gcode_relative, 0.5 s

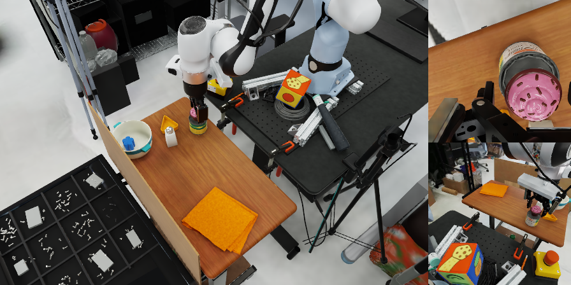R 480 -104 81, 0 0 -100, 28 96 0, 73. Camera 871 544 939, -34 -48 -81, -81 58 0

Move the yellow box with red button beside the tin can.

G91 G1 X-2.6 Y-1.1 Z39.2 A0.0 B0.0 C0.0 S72.7
